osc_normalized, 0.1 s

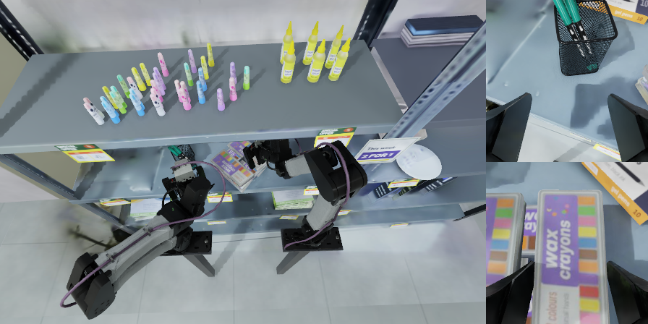R 349 -29 62, 64 64 -43, 71 -71 0, 80. L 216 222 95, 89 35 -28, 37 -93 0, 86. Camera -199 15 880, 52 -1 -85, -3 -100 -1

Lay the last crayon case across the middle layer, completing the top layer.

[-0.006, -0.001, -0.006, -0.001, 0.014, 0.000, -1.00, 0.031, -0.025, 0.013, -0.009, -0.026, 0.027, -1.00]
